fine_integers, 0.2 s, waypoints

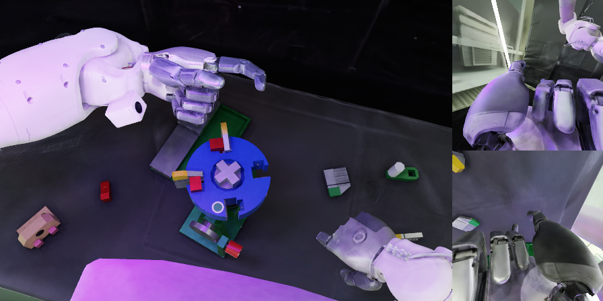R 327 -179 70, -2 -10 -99, -83 -55 7, 35, tips -47 -71 200, -42 -113 200, -21 -75 99, -2 -79 92, 15 -87 82. L 453 56 366, -54 -74 40, 48 -66 -58, 62, tips -55 63 200, -54 136 201, -20 75 102, 0 77 96, 19 83 84. Camera 187 3 796, 38 9 -92, 24 -97 0
32746,-17865,7021,26814,-14427,416,3540,-4677,-7077,20027,-4240,-11303,20007,-2098,-7528,9893,-217,-7884,9249,1477,-8698,8162,45303,5602,36605,11084,11787,-24387,6189,-5465,6254,20042,-5359,13570,20112,-1968,7469,10204,42,7654,9562,1873,8310,8443

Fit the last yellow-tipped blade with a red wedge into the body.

32067,-16894,7127,27302,-14055,-233,3782,-4668,-7098,20021,-4229,-11277,19998,-2098,-7528,9893,-215,-7882,9250,1471,-8706,8155,45300,5597,36613,11076,11800,-24381,6366,-5454,6285,20042,-5331,13512,20112,-1975,7479,10193,32,7669,9546,1873,8310,8443
